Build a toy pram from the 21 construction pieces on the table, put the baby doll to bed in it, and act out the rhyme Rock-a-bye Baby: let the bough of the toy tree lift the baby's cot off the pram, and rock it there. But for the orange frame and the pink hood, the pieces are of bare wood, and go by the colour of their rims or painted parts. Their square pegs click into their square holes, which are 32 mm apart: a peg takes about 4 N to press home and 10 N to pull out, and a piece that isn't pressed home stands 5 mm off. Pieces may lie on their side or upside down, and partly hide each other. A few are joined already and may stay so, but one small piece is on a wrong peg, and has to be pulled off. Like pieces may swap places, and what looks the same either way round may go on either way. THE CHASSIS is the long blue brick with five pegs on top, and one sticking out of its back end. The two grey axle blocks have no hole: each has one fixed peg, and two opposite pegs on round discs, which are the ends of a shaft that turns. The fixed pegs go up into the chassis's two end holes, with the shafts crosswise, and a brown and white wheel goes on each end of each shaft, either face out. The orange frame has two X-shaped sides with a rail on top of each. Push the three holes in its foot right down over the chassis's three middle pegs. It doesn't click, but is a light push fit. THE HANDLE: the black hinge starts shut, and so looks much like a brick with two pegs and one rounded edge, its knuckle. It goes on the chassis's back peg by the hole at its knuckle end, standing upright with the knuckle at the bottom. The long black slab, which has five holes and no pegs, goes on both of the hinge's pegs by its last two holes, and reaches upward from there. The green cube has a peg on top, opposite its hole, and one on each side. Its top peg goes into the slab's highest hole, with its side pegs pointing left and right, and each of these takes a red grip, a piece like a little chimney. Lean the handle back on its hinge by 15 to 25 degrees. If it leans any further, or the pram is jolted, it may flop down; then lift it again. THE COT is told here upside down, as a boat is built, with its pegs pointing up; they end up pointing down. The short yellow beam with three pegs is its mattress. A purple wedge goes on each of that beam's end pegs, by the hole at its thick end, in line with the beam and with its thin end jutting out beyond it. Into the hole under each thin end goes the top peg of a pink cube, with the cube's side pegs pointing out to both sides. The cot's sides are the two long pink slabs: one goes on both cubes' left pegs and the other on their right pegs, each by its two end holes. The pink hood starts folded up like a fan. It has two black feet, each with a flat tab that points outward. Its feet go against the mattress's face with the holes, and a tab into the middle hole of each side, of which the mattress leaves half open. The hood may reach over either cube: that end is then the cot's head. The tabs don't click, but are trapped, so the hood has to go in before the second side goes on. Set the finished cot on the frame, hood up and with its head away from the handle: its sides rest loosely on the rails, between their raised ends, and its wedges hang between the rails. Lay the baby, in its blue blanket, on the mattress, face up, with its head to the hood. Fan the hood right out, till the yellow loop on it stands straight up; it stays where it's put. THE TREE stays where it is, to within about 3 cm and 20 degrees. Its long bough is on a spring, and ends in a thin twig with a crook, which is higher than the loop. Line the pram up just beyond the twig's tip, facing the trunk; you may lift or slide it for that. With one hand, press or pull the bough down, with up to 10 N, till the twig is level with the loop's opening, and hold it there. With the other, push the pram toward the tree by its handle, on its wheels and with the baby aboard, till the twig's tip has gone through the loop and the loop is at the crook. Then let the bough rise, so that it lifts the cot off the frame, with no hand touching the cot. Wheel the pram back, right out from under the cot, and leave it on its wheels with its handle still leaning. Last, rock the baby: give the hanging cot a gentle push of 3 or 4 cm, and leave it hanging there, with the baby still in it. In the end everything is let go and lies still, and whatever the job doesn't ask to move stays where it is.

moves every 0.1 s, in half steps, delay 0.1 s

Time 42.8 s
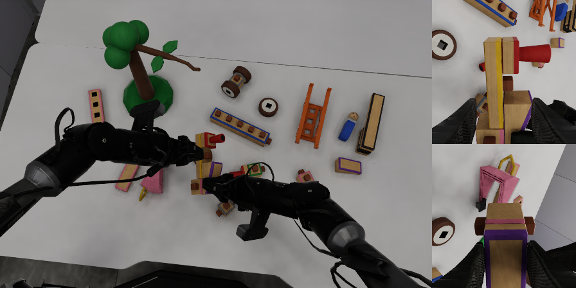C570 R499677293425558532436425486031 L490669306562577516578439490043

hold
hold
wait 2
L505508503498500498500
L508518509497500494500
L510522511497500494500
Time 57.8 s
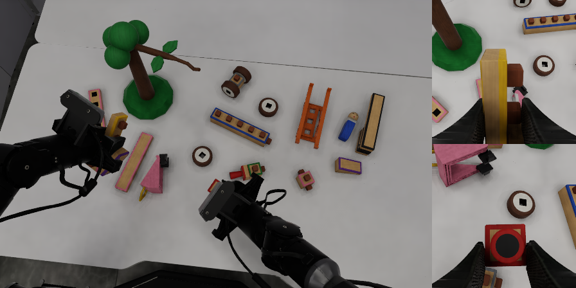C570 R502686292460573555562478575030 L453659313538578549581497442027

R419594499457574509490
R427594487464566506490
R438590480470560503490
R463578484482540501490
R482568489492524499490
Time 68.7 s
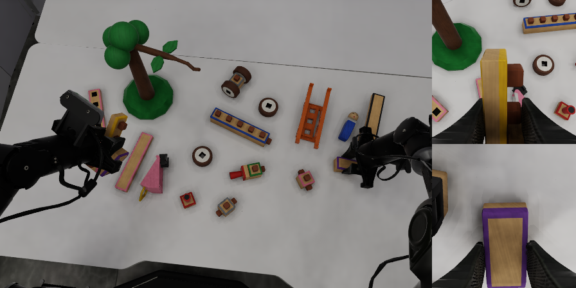C570 R584713313474596505487501401031 L453659312538578549581497441027

R502460498
R502450498
R504446499
R504460499
R504474497
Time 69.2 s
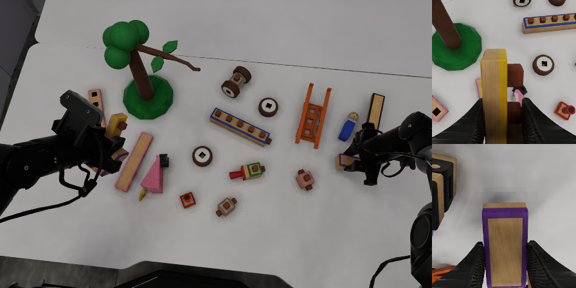C570 R584707313473596505488501401031 L453659312538578549581497441027

R504486497
R504490497
R504490497
R504490497
R504490497
R502494500
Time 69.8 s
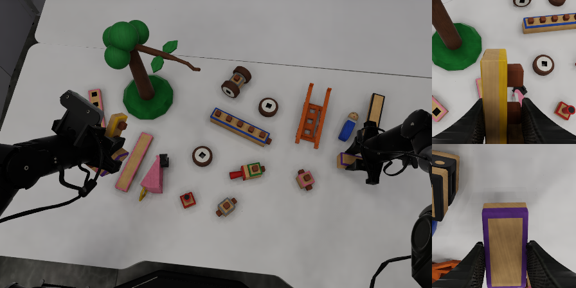C570 R584705313474596504487501401031 L453659312538578549581497441027

hold
hold
hold
R489484498500494498490
R477466496500490498490
R443462485500474500490
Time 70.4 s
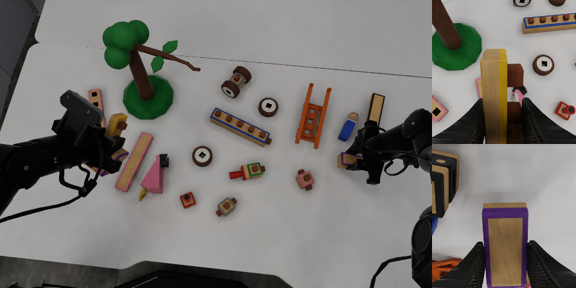C570 R583704313474597504488501401031 L453659312538578549581497441027

R415464477500462502490
R393474462498450502490
R383480450498444502490
R392488446496446503490
R405492448498450502490
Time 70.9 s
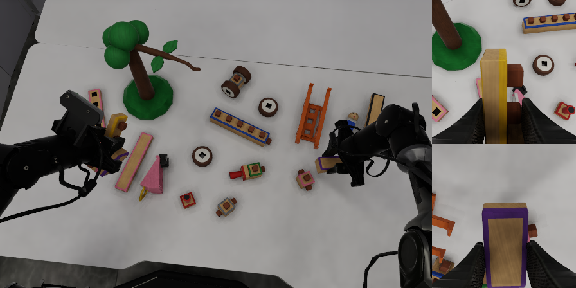C570 R565696308473596498515502401031 L453659312538578549581497441027

R433512462498466502490
R453528475498480502490
R476526488498490500490
R489520498
R496514501
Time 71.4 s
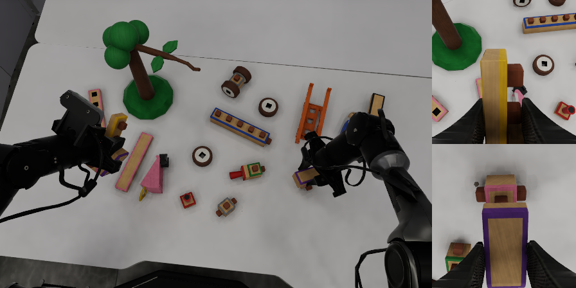C570 R554697302474596491534501406031 L453659312538578549581497441027

R498514498
R496514499
R496514499
R498512498
R500508498
hold
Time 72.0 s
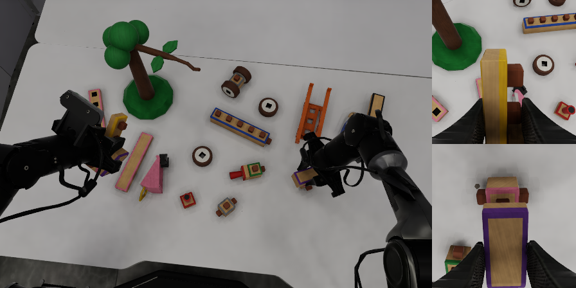C570 R554698302474596491534501406031 L453659312538578549581497441027

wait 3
R498506500
R496512501
R496512501500500498490
R492514499
R492514499
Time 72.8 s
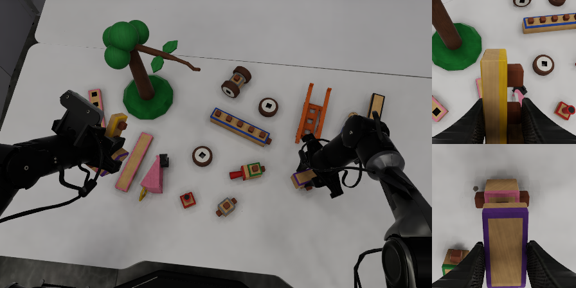C570 R554700302474596491535501406031 L453659312538578549581497441027

R494512499499500496490
R496512501
R498510500500502498490
R500506500
hold
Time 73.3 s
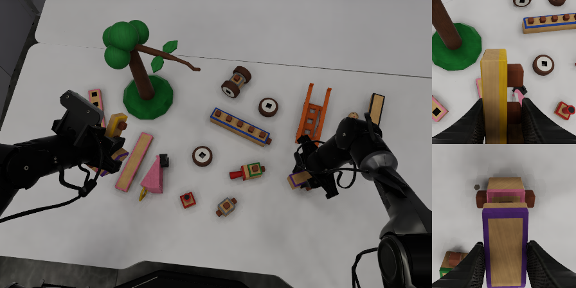C570 R552702302475596491536501407031 L453659312538578549581497441027

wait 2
R504504501
R506508501
R506510501
R504512499
R503520495496500501490
R505526491
R506534489494500499490
R506538487491500497490
R508544485489500498490
R507550481489500498490
R507558479488500498490
R508560476488500498490
R508566474486500498490
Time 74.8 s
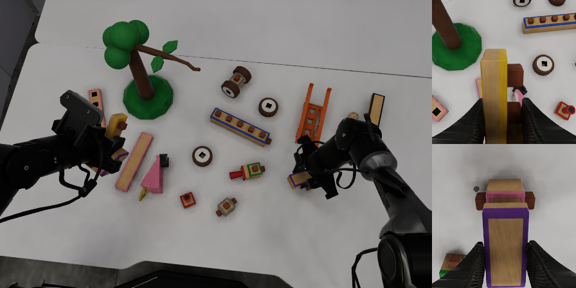C570 R552704302475596491535500406031 L453659312538578549581497441027

R508554474486498498490
R509558470485498496490
R507558470487498492490
R503558471490496487490
R508556474493498495490
R512554476497500505490
R512554476487500508490
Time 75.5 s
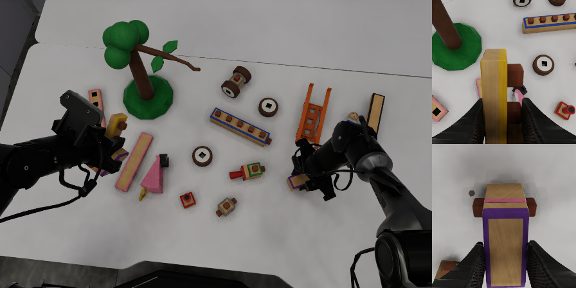C570 R552705301477597491535500406031 L453659312538578549581497441027

R511554478479500509490
R506554477475498498490
R502558473474496488490
R506558473482498489490
R510556472491500493490
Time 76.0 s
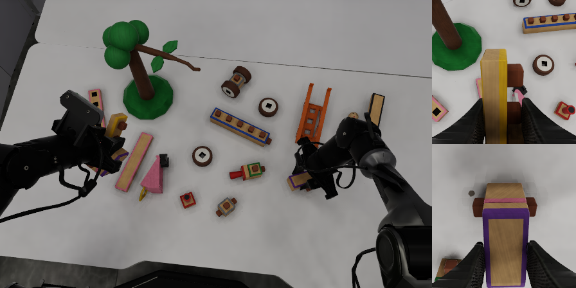C570 R552705302474596488535498406031 L453659312538578549581497441027

R508550476493500497490
R509542480495500497490
R506536485495500497490
R504528489497500496490
R505522493
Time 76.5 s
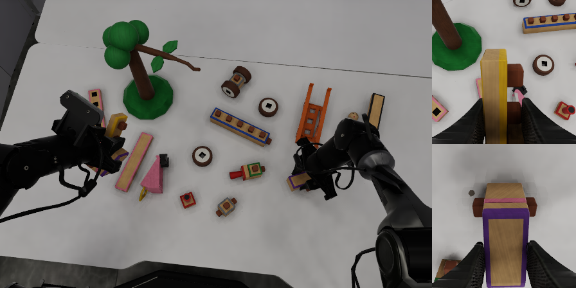C570 R552705301475596489535499406031 L453659312538578549581497441027

R503516495500500498490
R504512497
R504512497
R504512497
R504512497
R504512497
R504512497
R504512497
R504512497
R504512497
R504512497
R502488498500498498490 L527514492491502491490
R502464500502496500490 L554528483479506483490
R483442509511484506490 L581542475468508477490
